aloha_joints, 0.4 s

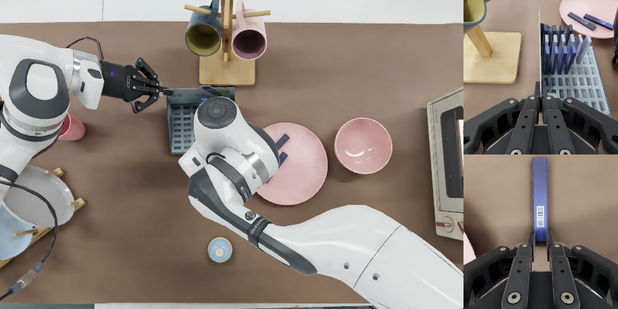R joints 17 38 26 -87 -5 112 -133, 486 34 14, -26 2 -96, 7 100 0, 18. L joints -1 29 -12 -91 -52 117 108, 681 155 129, 1 -77 -63, -100 -1 0, 3. Camera 439 -1 854, 12 0 -99, -1 -100 0
[-0.024, 0.513, -0.212, -1.594, -0.907, 2.038, 1.887, 0.04, 0.289, 0.666, 0.454, -1.519, -0.086, 1.961, -2.316, 0.20]

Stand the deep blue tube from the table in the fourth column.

[-0.023, 0.520, -0.206, -1.585, -0.894, 2.026, 1.878, 0.00, 0.287, 0.630, 0.459, -1.515, -0.083, 1.922, -2.312, 0.00]
